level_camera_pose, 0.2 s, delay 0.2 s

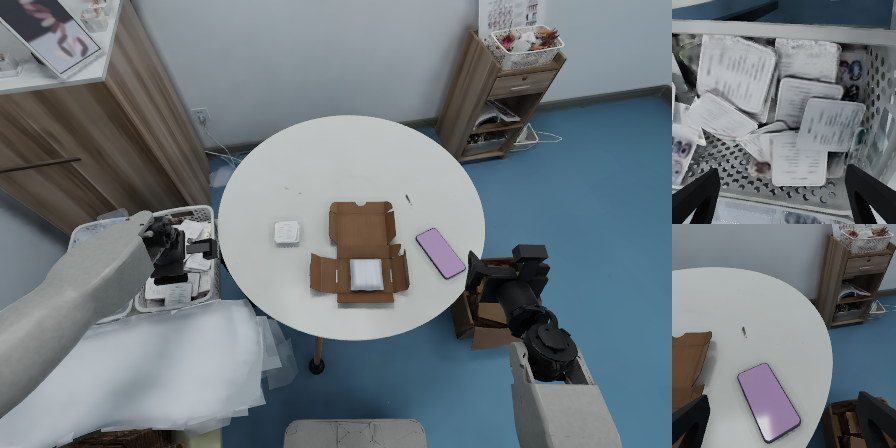R 314 600 288, 2 36 93, 100 0 -2, 89. L -393 744 336, -20 97 12, 19 16 -97, 76. Base. Camera 834, 0 85 52, 100 0 0
R578650322502536593600500498089 L402686334480597512519516403076 B500500500

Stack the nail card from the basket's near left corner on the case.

L389686328481597515522519404077
